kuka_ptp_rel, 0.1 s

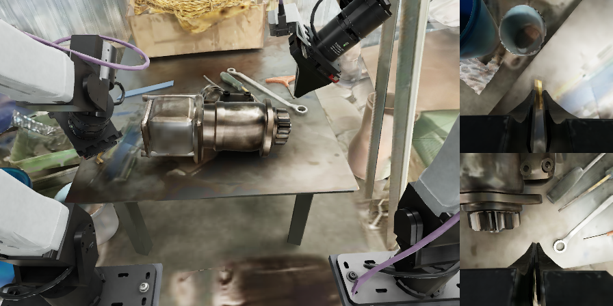R joints 5 94 68 -48 -38 -78, 333 -125 103, 17 63 -76, 99 -8 15, 0. L joints -4 73 27 -10 -30 -35, 266 280 25, 52 47 -72, 65 -76 -2, 9. Camera -181 24 428, 73 -2 -69, -5 -100 -2

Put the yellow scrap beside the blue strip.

L: PTP_REL {A1 0.05, A2 -1.49, A3 2.77, A4 -4.61, A5 0.26, A6 0.31}
L: GRIP(0.0)
